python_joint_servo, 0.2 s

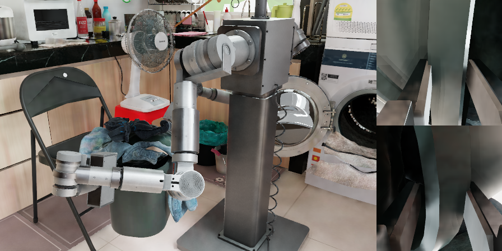R joints 139 -109 -149 -70 57 63 64, 245 274 536, -5 78 -63, 0 -63 -78, 24. L joints -70 -63 32 -93 -106 120 -4, 201 566 543, 33 -88 -34, 13 -31 94, 21. Camera -548 1217 1064, 55 -76 -34, -81 -59 0
right.servo_j([2.418, -1.900, -2.600, -1.225, 0.995, 1.092, 1.119])
right.gripper.move(0.024)
left.servo_j([-1.220, -1.097, 0.562, -1.621, -1.856, 2.099, -0.077])
left.gripper.move(0.021)

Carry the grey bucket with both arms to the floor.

right.servo_j([2.382, -1.898, -2.601, -1.207, 0.998, 1.080, 1.083])
right.gripper.move(0.018)
left.servo_j([-1.214, -1.109, 0.569, -1.594, -1.833, 2.103, -0.030])
left.gripper.move(0.015)
